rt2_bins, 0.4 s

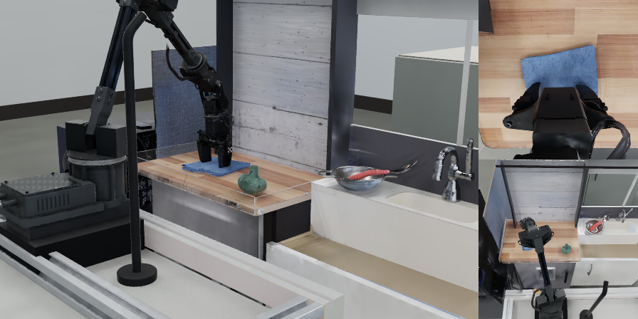R 340 109 19, 4 1 -100, 0 -100 -1, 49. Camera -541 -949 387, 65 72 -26, 74 -67 0

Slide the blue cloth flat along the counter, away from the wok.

0 122 152 129 128 127 128 2
